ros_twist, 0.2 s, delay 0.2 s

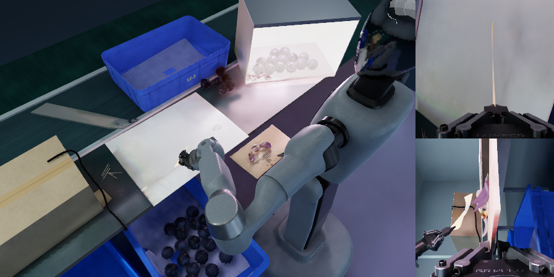R 206 -47 -19, 63 77 0, 1 -1 -100, 8. L 451 382 119, 60 3 -80, -78 -19 -60, 1. Camera -121 785 1198, 43 -43 -80, -71 -71 0

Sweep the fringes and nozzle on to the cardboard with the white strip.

right_twist: {linear: {x: 0.042, y: -0.112, z: 0.072}, angular: {x: 0.00, y: 0.00, z: 0.00}}
right_gripper: {position: 0.000}
left_twist: {linear: {x: 0.047, y: 0.192, z: -0.017}, angular: {x: 0.32, y: -0.59, z: 0.39}}
left_gripper: {position: 0.000}
